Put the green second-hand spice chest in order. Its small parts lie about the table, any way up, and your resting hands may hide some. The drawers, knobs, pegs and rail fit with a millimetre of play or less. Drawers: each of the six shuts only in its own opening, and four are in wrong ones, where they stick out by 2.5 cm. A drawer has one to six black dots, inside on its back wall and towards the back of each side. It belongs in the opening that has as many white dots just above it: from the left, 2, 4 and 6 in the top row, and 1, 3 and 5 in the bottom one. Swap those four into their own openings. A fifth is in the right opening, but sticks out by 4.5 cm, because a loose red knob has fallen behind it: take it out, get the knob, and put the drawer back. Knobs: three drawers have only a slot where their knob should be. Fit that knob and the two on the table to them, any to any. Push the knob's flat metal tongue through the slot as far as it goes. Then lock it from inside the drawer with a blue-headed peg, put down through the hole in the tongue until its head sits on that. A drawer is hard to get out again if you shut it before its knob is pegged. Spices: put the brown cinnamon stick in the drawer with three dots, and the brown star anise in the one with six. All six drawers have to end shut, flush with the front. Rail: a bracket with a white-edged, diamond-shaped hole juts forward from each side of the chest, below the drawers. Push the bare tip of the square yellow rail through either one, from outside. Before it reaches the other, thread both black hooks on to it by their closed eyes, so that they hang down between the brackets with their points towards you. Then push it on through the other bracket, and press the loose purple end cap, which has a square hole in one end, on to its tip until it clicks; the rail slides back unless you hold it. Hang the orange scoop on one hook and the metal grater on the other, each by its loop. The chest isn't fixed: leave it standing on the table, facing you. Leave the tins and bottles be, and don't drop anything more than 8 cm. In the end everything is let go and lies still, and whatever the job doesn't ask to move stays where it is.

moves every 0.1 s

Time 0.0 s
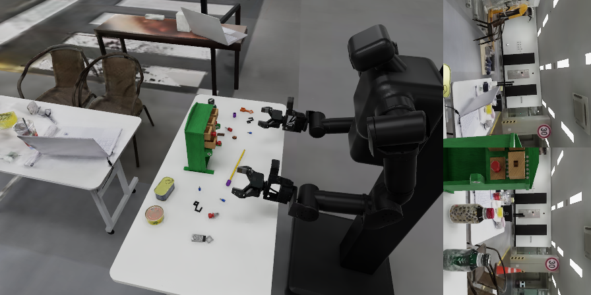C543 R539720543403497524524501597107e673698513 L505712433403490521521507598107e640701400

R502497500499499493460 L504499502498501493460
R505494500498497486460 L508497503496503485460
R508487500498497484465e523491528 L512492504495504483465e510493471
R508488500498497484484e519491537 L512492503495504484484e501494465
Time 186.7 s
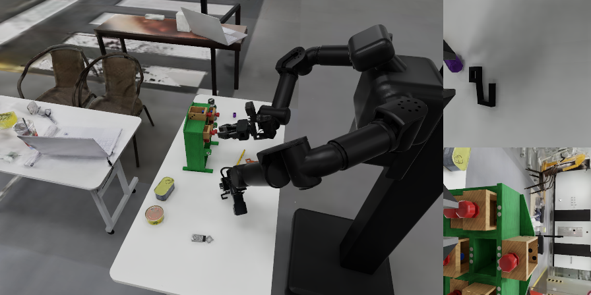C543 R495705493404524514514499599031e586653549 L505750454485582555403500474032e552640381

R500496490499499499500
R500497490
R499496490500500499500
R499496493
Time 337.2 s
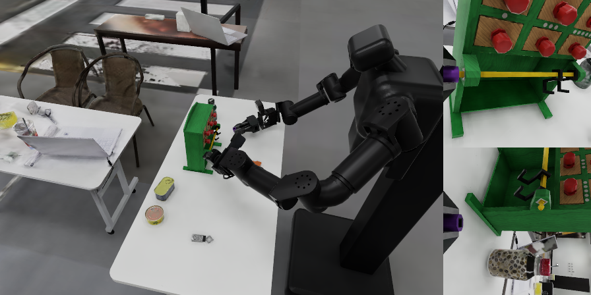C543 R515748546407521470469500595018e635690554 L482727475456557569569571486018e563665378

L501500504
L501500503
hold
hold
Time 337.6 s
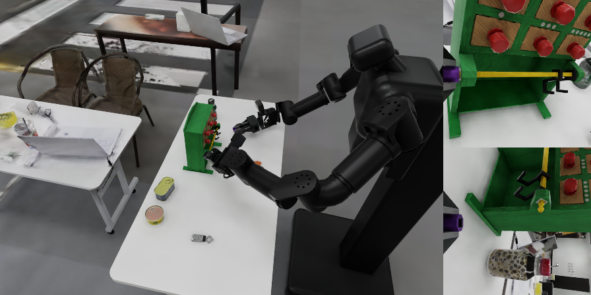C543 R515748546407521470469500595018e635690555 L483727476456557569569571486018e563665378

hold
R500500501517496506490
R500500501535492511490
R499501502541491512490
R498499504540491513490
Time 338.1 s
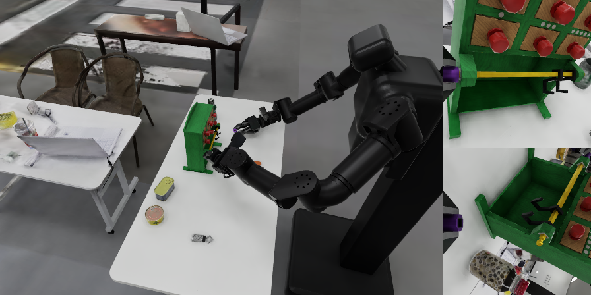C543 R515748545407521470463453580018e631688556 L483727476456557569569571486018e563665378

R498498505540491513490
R498498505541491513490
R498496504541491513490
R498497502541491513490
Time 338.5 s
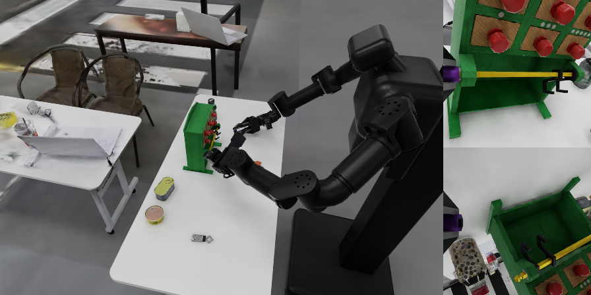C543 R515749546407521470469411533018e630683562 L483727476456557569569571486018e563665378

R491488500526497501490
R484480498511504489490
R480473496506507487490
R481474495506507487490e503498504
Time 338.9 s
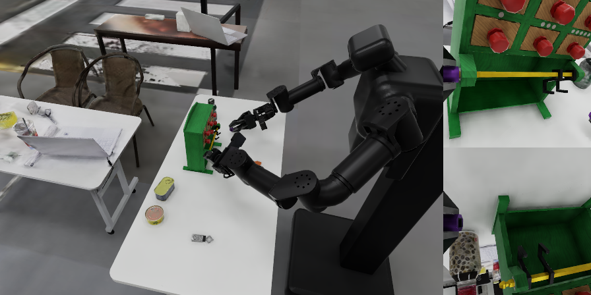C543 R509743546410540480457411516018e633680567 L483727476456557569569571486018e563665378

R481474495506507487490e495499499
R479473495506508487490
R478473494506507487490
R476470493506507488490
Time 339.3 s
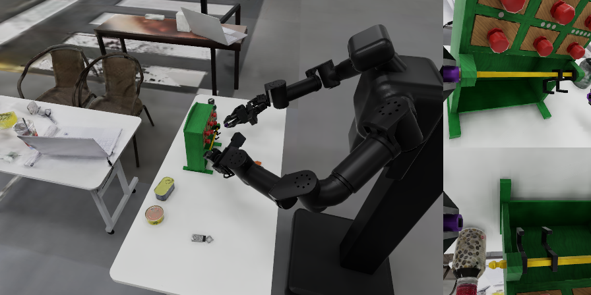C543 R502735545420560495440421514018e627679566 L483727476456557569569571486018e563665378

R476471494506507487490
R476471493506507487490
R482479495504504494490
R490489497
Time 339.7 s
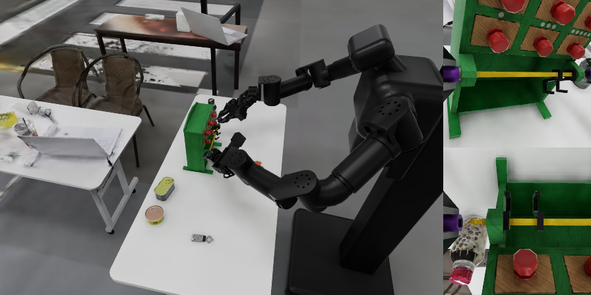C543 R495727542429570504431429514018e616676562 L483727476456557569569571486018e563665378

R499500502
R500501503
R500500503
hold
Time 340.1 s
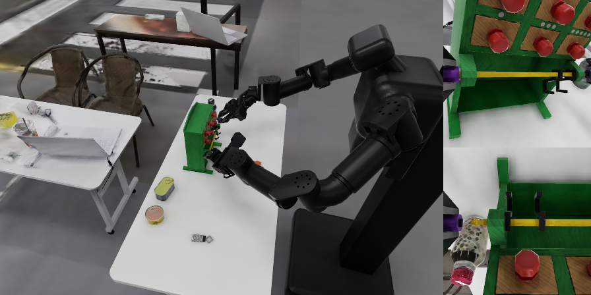C543 R495727543429570505431429514018e616676562 L483727476456557569569571486018e563665378

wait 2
R501499498
R501499496501501500490
R500499493
R499500489
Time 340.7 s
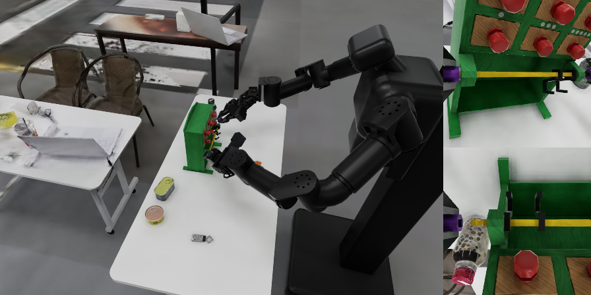C543 R495727542429570507431429514018e615677562 L483727476456557569569571486018e563665378

R499499491
R499500495
R499500498
R499500498
R500500498
R500500498
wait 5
R500500498
R500500497
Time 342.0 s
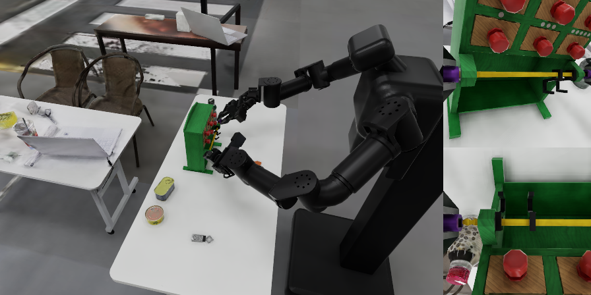C543 R495727540429570506431429514018e615677561 L483727476456557569569571486018e563665378

R499499496
R499499497
R499499497
R499499497
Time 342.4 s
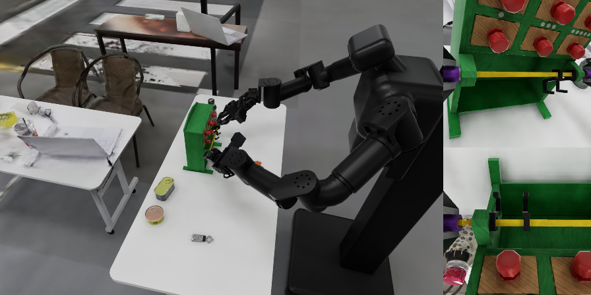C543 R495727539429570506431429514018e614677560 L483727476456557569569571486018e563665378

R499499496
R499499496
R499499497
R499499498
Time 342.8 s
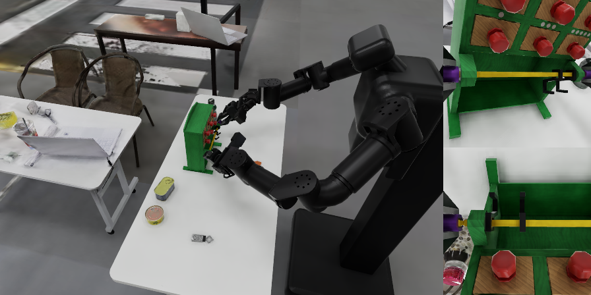C543 R495727538429570506431429514018e614677559 L483727476456557569569571486018e563665378

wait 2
R499499498
R499500496
R499500495
R499500495
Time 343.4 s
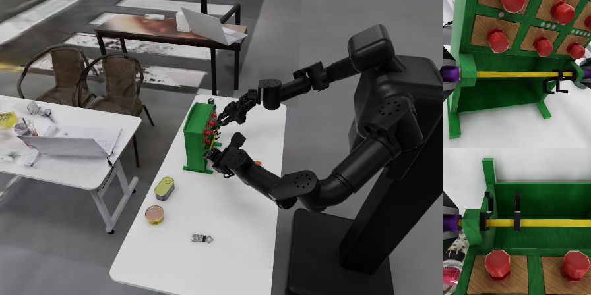C543 R494727536429570506431429514018e613678559 L483727476456557569569571486018e563665378

R499500495
R499500496
R499500496
R499500495
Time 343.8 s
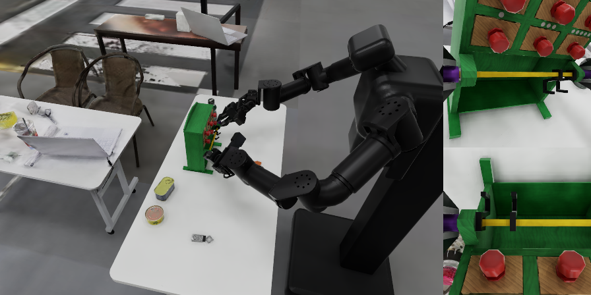C543 R494727535429570507431429515018e613678558 L483727476456557569569571486018e563665378

R499500495
R499499496
R500499496
R500499496
R500499496
R500499496
R500499496
R500500497
R500500497
R500500497
R500500497
R500500497
R500500497
R500500497
R500500497
R500500497
R500500497
R500500497
R499500497
R499500496 L501500502
R499500496 L501500502
R500500496 L501500502
R500500496 L501500503
R499500496 L501500503
R499500496 L501500503
R500500496 L501500503
R500500496 L501500503
R500500496 L501500503
R500500496 L501500503
R500500496 L501500503
R500500496 L501500503
R500500496 L502500503
R500500496 L502500503
R500500496 L501500503
R500500496 L501499503
R500500496 L502500503
R500500496499499500515 L502500503500500500515
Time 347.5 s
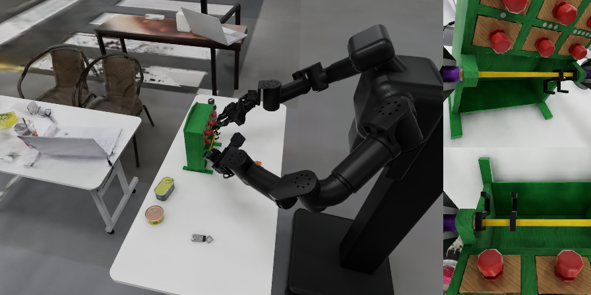C543 R494727535429570507431429515018e612678558 L482727475455558569569571486018e563665378

R500500496499499500515 L502500503500500500515
R500500497500499500513 L501500502501500500513
R500500503501501500505 L497501495
R500500503 L498502495
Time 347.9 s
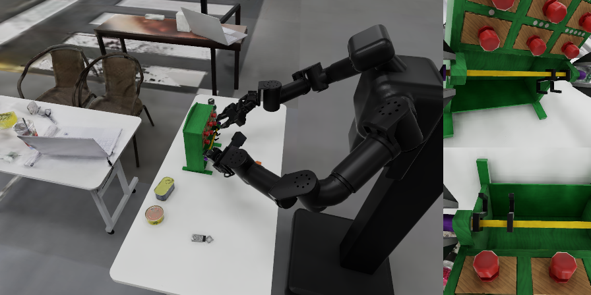C543 R494727533429570506431429514031e612678557 L483726477456557569569571486031e563666379

R500500503 L498500498
R500500503
R500500503
R504496502 L502497495
R508492501 L505493491
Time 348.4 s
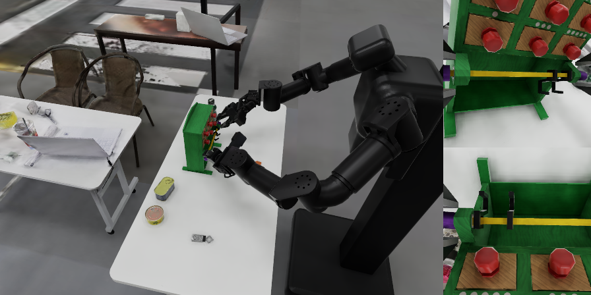C543 R494725533429570506431429514032e613678558 L483726475455557569569571486031e563665377

R518484500 L511486483
R525480501 L515481478
R518488502 L510487485
R507498503 L504496496
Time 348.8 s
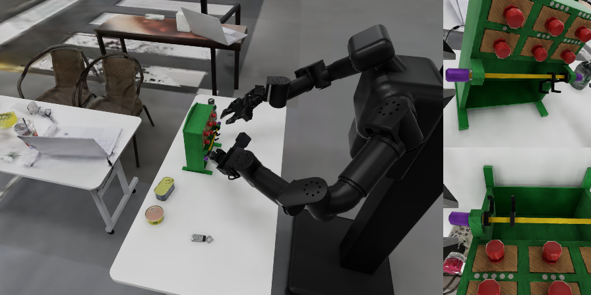C543 R501718532428570506432428514032e616677562 L487720469455557569569571487031e566662369

R502503504 L503500502
R502503504 L502501501
R502503504
R502503504
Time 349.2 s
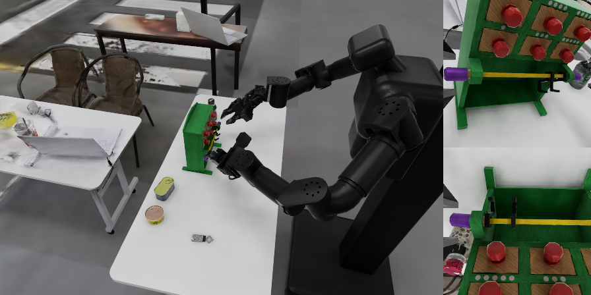C543 R501719532429570506431429514032e617677562 L487720469455557569569571487031e566662369

R501502503
R501501502
hold
hold
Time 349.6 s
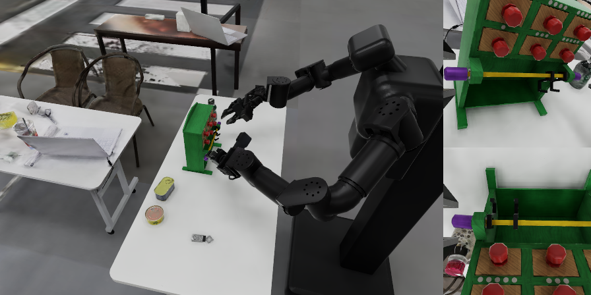C543 R501719533429570506431429514032e617678561 L487720469455557569569571487031e566662369

hold
hold
R500500500485514502484 L500500500489513516517
R500500500471527503484 L500499500479527532517
R501501494465532504488 L498499499476531537512
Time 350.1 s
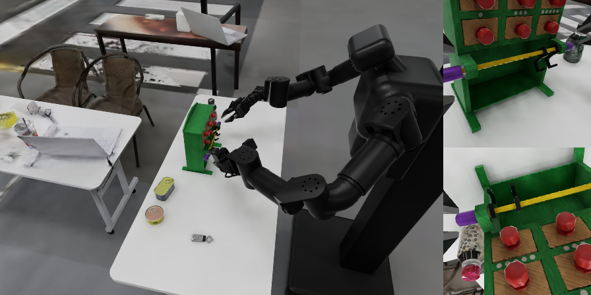C543 R501719534428570507441435548018e617683555 L488721470456557569539582458046e564659369

R501502494465533503500 L496499497476530538500
R501503494469529503500 L497501483481519522500
R500501495473525503500 L497502469486507507500
R501502496475522502500 L494501462488502502500
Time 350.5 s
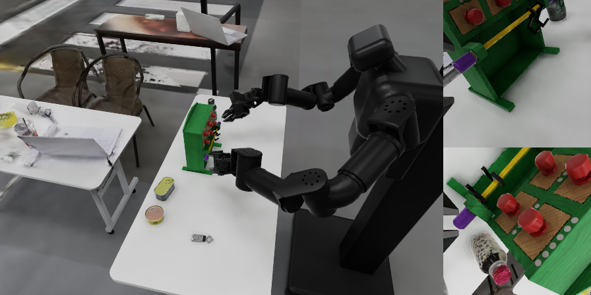C543 R501719534429570507471461588016e618692537 L488722462457563564506573432048e563653367

R501501496476522502500 L495504465488503501500
R500501496476522502500 L493507464488503502500
R500500495475522503500e496502478 L491509463488502502500e503496493
R500500495482517504500 L491509467489502501500e503498495
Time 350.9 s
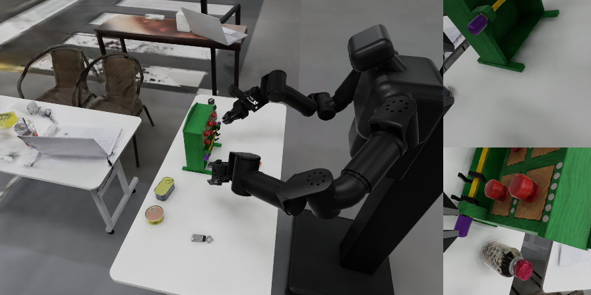C543 R501720532428569506500491600016e617695523 L486726448459573555501560420048e564650364

R502498500489513504500 L491508472491501501500
R503500496491510504500 L492508473491501502500
R502501495492509504500 L493508472491501502500
R503504492496506506500 L492509468490502501500
